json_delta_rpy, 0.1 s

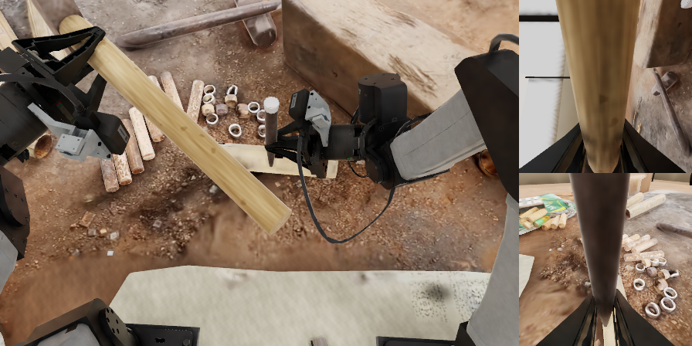R 331 27 129, 14 94 -30, 99 -15 -1, 19. L 302 223 365, 82 -58 0, 0 0 -100, 34. Camera 16 26 666, 43 4 -90, 5 -100 -2

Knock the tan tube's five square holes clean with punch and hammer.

{"right": {"position": {"x": -4.4, "y": 0.5, "z": 2.7}, "rotation": {"roll": 0.0, "pitch": 0.1, "yaw": 0.2}, "grip": 0.00}, "left": {"position": {"x": -0.5, "y": -7.9, "z": 0.1}, "rotation": {"roll": 0.0, "pitch": 0.0, "yaw": -1.4}, "grip": 0.00}}
